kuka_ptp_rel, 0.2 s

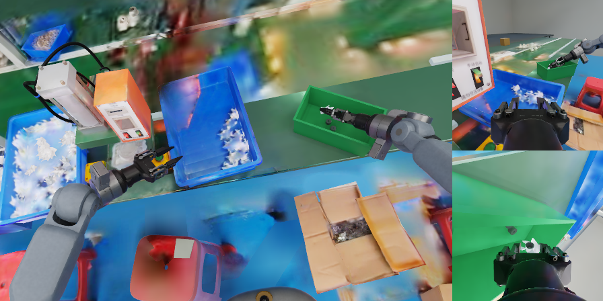R joints 6 29 -64 66 -57 18 19, 675 -345 60, 72 48 -50, -3 74 67, 42. L joints 27 -28 8 -95 -51 17 39, 564 160 183, 49 -78 -40, -85 -52 -2, 41. Camera 152 -35 972, 44 5 -90, -15 -98 -13

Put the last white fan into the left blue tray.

R: PTP_REL {A1 1.32, A2 0.84, A3 -3.49, A4 -1.40, A5 -17.55, A6 -8.80, A7 5.88}
R: GRIP(0.0)
L: PTP_REL {A1 -4.90, A2 -6.82, A3 3.04, A4 3.65, A5 3.74, A6 -0.54, A7 4.76}
L: GRIP(41.9)
